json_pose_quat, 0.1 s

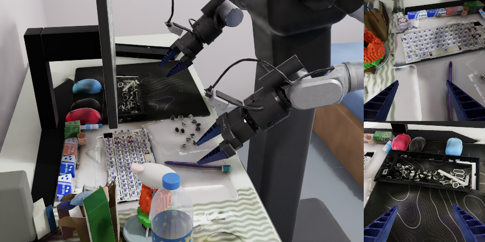R 253 -309 99, 80 9 -60, 12 -99 1, 91. L 243 201 96, 80 -14 -58, -19 -98 -2, 82. Camera 444 1051 688, -16 -85 -50, -98 18 0
{"right": {"position": [0.253, -0.309, 0.099], "rotation": [0.024, -0.892, -0.053, -0.449], "gripper": 0.091}, "left": {"position": [0.243, 0.201, 0.096], "rotation": [0.036, 0.886, -0.086, 0.455], "gripper": 0.082}}

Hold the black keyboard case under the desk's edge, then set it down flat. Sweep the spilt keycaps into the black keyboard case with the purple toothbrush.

{"right": {"position": [0.257, -0.333, 0.097], "rotation": [0.019, -0.892, -0.051, -0.448], "gripper": 0.083}, "left": {"position": [0.242, 0.192, 0.090], "rotation": [0.039, 0.886, -0.094, 0.452], "gripper": 0.070}}
